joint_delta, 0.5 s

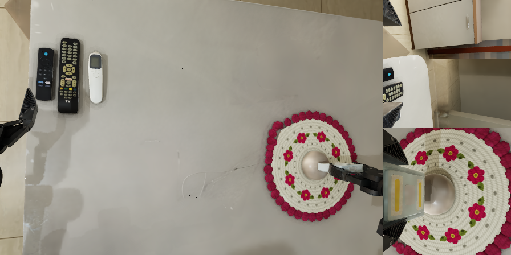R joints -59 -86 66 -69 121 -59 -33, 366 -670 119, 25 0 -97, 0 100 0, 81. L joints -2 9 0 -118 8 43 -6, 588 223 176, 95 -14 -29, -15 -99 0, 108. Camera 445 3 853, 6 -27 -96, -2 -96 27

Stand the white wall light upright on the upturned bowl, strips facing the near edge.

R521520516531490532505489
